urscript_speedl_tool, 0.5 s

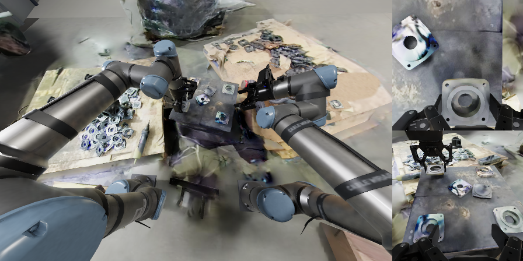R 196 478 371, -69 67 27, 36 -1 93, 87. L -94 542 372, 5 100 -6, -26 -4 -96, 76. Camera 567, -3 93 38, 100 3 0

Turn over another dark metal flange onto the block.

speedl(in_tool([0.000, 0.000, 0.000, 0.00, 0.00, 0.00]), a=5) # right
rq_move(0) # right
speedl(in_tool([-0.003, 0.003, 0.013, 0.04, -0.06, 0.01]), a=5) # left
rq_move(100) # left
